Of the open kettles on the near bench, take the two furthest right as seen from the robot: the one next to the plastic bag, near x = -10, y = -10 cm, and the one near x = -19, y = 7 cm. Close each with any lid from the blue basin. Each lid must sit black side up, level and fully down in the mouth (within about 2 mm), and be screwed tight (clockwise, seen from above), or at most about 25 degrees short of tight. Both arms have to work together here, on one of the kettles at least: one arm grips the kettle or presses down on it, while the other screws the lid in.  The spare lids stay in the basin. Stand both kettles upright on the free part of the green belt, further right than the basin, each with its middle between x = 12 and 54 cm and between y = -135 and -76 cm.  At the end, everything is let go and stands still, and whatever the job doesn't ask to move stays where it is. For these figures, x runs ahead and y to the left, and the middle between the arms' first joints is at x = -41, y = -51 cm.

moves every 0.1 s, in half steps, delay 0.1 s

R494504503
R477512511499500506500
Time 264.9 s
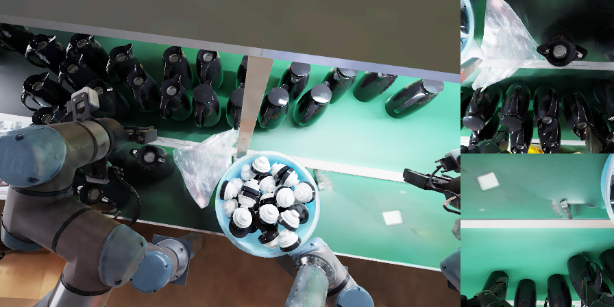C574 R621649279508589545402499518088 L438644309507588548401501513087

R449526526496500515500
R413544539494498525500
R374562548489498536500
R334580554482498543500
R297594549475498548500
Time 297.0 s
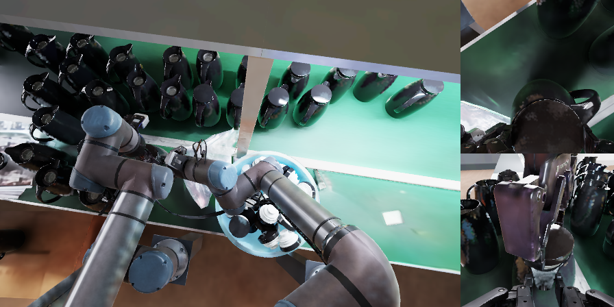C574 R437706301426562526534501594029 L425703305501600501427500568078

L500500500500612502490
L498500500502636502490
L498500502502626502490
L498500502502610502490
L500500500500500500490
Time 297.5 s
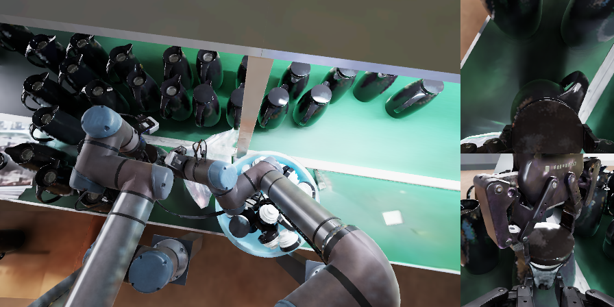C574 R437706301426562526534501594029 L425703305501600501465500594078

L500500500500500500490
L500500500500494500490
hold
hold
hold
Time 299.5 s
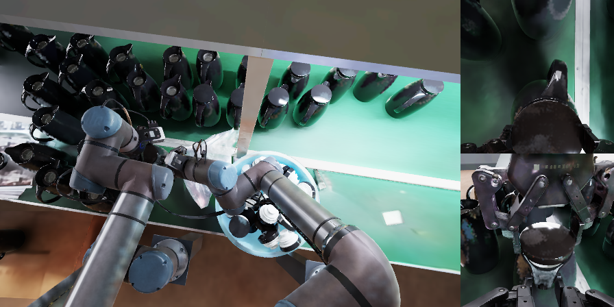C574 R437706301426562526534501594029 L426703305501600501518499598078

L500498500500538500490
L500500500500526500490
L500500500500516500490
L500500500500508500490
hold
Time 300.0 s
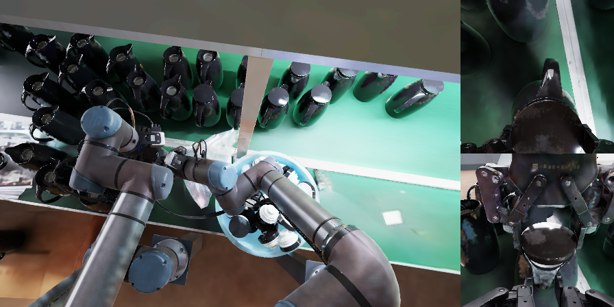C574 R437706300426562526534501594029 L426703305501600501535499594078

hold
hold
L500500498500508500490
L500500498500514500490
L500500498500520500490
L500500498500522500490
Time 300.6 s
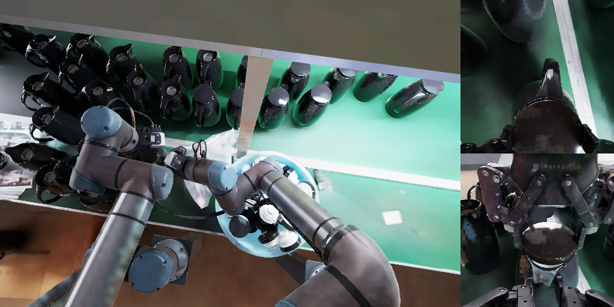C574 R437706300426562526533501594029 L425703305501600501537499593078

R501500504 L500500498500518500490
R503500504 L500502498500514500490
R503500506 L501502496498508500490
R503500506 L501502496
R503500506 L499502496
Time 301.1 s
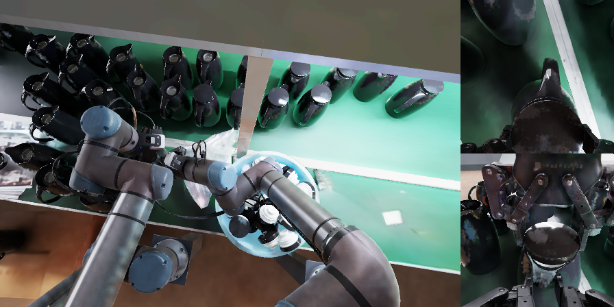C574 R436706300426562526533501594029 L425703306501600501544498590078

R503500506 L499502496
R503500506 L499502496
R503500506 L499502496
R503500506 L499502496
R503500506 L501502496
R503500506 L501502496
R503500506 L501502496
R503500506 L499502496
R503500506502502500540 L499502496498502500514
R503500506502502500540 L499500496500502500510
R503500506502502500540 L499500496500502500510
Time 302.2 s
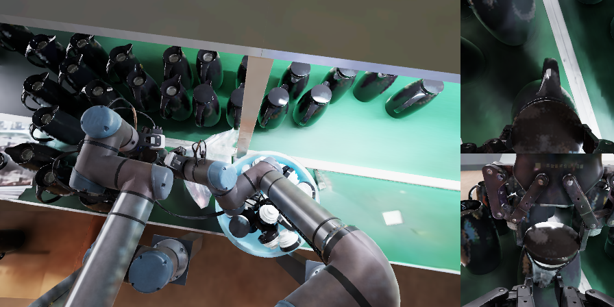C574 R436706300426562526533501594029 L425703306501600501545499589078

R503498506502502500540 L501498496500502500510
R503498506500502500540 L502494498500502500510
R503500504500500498539 L502490500
R503498504500500498523 L502488500
R503498504500500498520 L500488500
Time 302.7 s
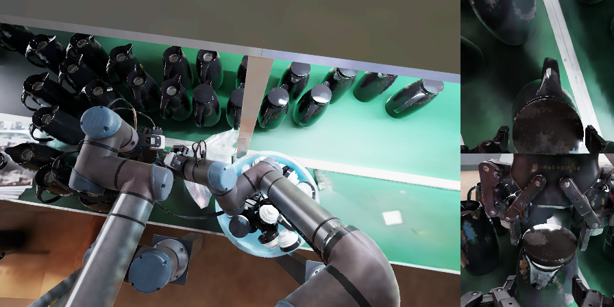C574 R436706300426561526534500594069 L425702305501600501545499589087

R503494504500500500518 L500482500
R502490502500500500509 L500478500
R502486502 L500472500
R502482502 L500468500
R502486502 L500474500
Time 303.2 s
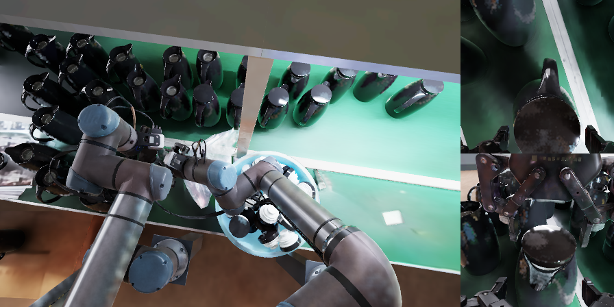C574 R436705300426562526533500594088 L425700305501600501545499589087

R502490502 L500482500
R502494502 L500488500
R502496502 L500494500
hold
hold
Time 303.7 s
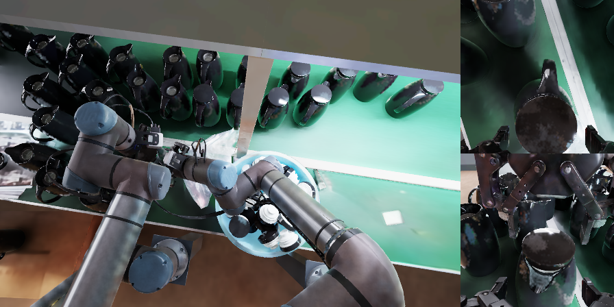C574 R437703301426562526533500594088 L425697305501600501545499589087

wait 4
L492496499
L469486494500502500500
L433472485500504500500
L395454473500508500500
L358436456500510500500
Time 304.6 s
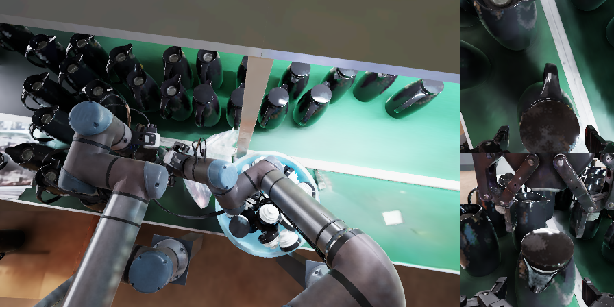C574 R437703301426562526533500594088 L422695305501600501547499588087

L329420436498512500500
L312408412500514500500
L306402390500516500500
L312400372500516500500
L329404363500516500500
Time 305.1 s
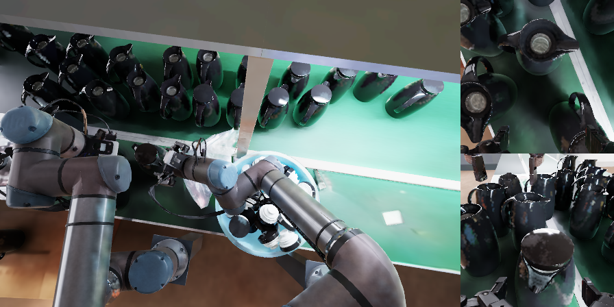C574 R437703301426562526533500594088 L397684295501600501552499585087

L353414364500514500500
L383426377500512500500
L417446403500508500500
L448464435
L472480462
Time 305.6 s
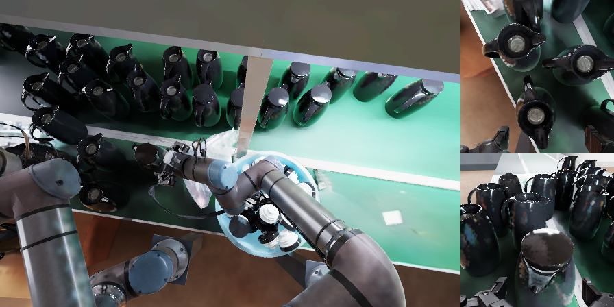C574 R437703301426562526533500594088 L376671276501600501558499581087

L485490480
L493496491
L497498494
hold
hold
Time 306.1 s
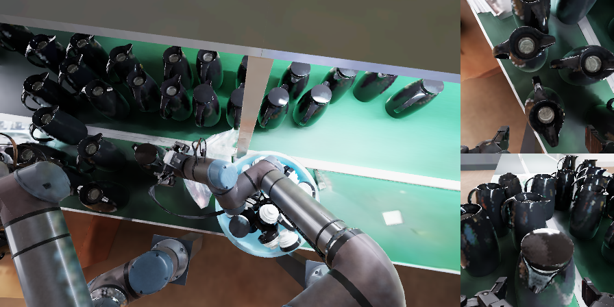C574 R437703301426562526533500594088 L373669273501600501559499581087

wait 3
R492498503500506500500
R485496508500510500500
R478492513500514500500
R472488516500516500500
R470488518500516500500
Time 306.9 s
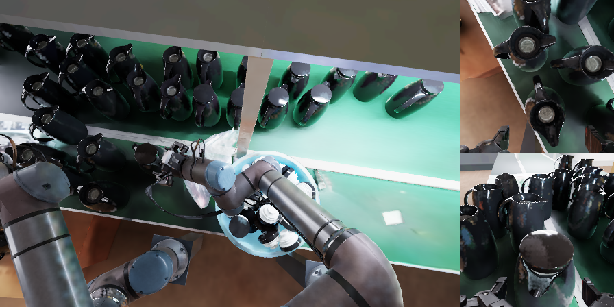C574 R435703301427562529537500593088 L373669272501600501559499581087

R468488519500516500500
R468490519500512500500
R466492519500508500500
R466496517
R466498517
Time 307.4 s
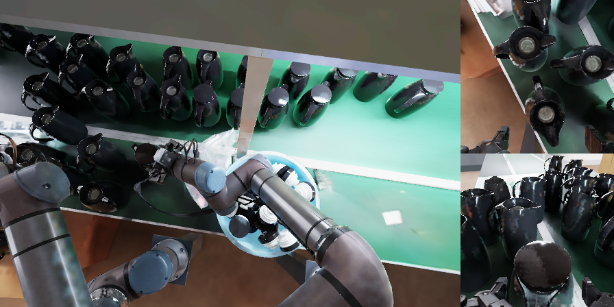C574 R431701304429562534543500590088 L373669272501600501559499581087

R466498517
R466500517
R466500517
R468500517
R475500512
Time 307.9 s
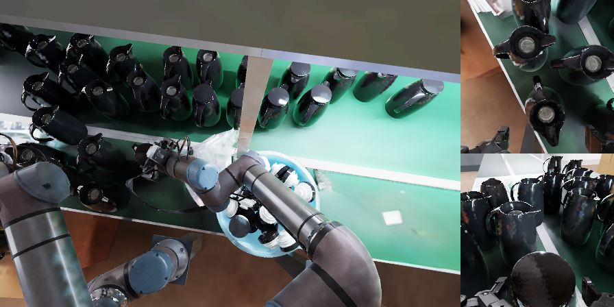C574 R426701307429562534544500590088 L373669272501600501559499581087

R479498511
R481498509
R487498508
R491500505
R494500503500500500473
